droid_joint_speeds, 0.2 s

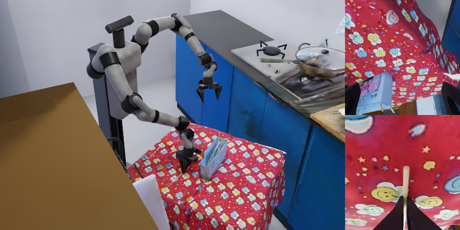R joints -46 10 -75 -64 -31 57 -69, 474 -125 13, -1 -35 -94, 100 -5 1, 3. L joints -59 81 -74 -110 -118 -37 14, 374 305 184, 30 -21 -93, 57 82 0, 89. Camera 1190 -1269 1278, -47 68 -56, 82 57 0

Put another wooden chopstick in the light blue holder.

[-0.11, 0.10, -0.08, -0.24, 0.07, 0.11, -0.07, 1.00, 0.00, 0.00, 0.00, 0.00, 0.00, 0.00, 0.00, 0.01]
